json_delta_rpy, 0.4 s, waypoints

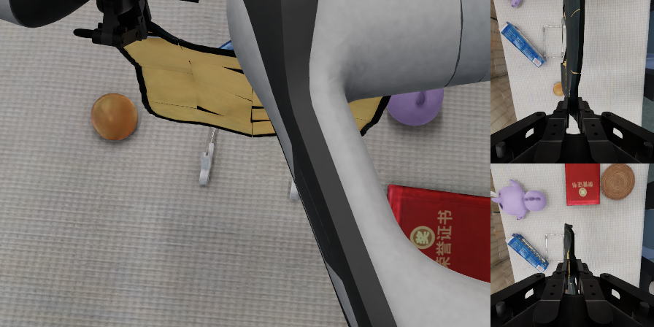R 495 -89 481, 0 0 -100, -100 3 0, 9. L 499 124 483, 0 -1 -100, -100 2 0, 9. Camera 183 -29 1103, 29 4 -96, 15 -99 0

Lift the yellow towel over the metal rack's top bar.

{"right": {"position": {"x": 60.5, "y": -0.9, "z": -2.7}, "rotation": {"roll": 0.0, "pitch": 0.3, "yaw": 0.1}, "grip": 0.00}, "left": {"position": {"x": 62.3, "y": -3.1, "z": -5.2}, "rotation": {"roll": 0.3, "pitch": 0.2, "yaw": -0.2}, "grip": 0.00}}
